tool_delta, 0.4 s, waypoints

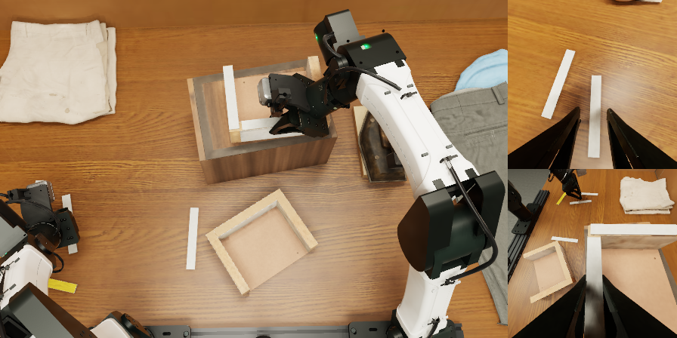R 34 696 343, -68 73 -9, -11 1 99, 18. L -407 866 212, -15 83 54, 96 -1 27, 38. Camera 907, -1 94 35, 100 1 0

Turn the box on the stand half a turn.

R536512490466504530482 L482503523498498500499
